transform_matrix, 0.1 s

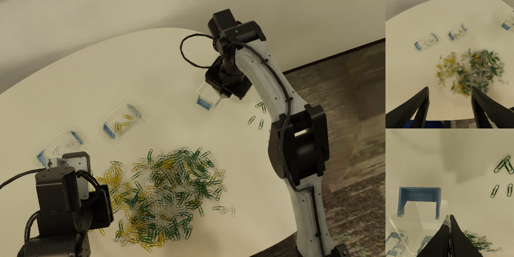R 462 -197 75, 3 11 -99, -81 -58 -8, 2. L 277 165 258, 54 -14 -83, -21 -98 3, 61. Camera 16 50 1100, 35 -13 -93, -35 -94 0
right matrix: 0.586 -0.810 0.028 0.462 -0.807 -0.580 0.107 -0.197 -0.070 -0.085 -0.994 0.075; gripper: 0.002
left matrix: 0.814 -0.211 0.541 0.277 -0.157 -0.977 -0.143 0.165 0.559 0.031 -0.828 0.258; gripper: 0.061

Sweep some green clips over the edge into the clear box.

right matrix: 0.698 -0.714 0.046 0.456 -0.714 -0.690 0.115 -0.225 -0.050 -0.114 -0.992 0.091; gripper: 0.000
left matrix: 0.779 -0.218 0.588 0.285 -0.145 -0.975 -0.168 0.140 0.610 0.046 -0.791 0.253; gripper: 0.046
